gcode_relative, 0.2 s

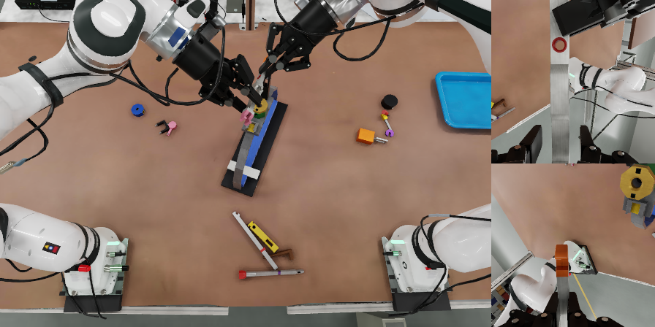R 357 -15 490, -36 70 -62, -35 -72 -60, 11. L 256 24 509, -35 -71 -61, 1 -65 76, 40. Camera -88 36 1046, 36 0 -93, -1 -100 0

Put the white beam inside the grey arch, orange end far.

T1 G91 G1 X0.0 Y0.0 Z0.0 A0.0 B0.0 C0.0 S0.0
T2 G91 G1 X0.0 Y0.4 Z0.1 A0.0 B0.0 C0.0 S40.5
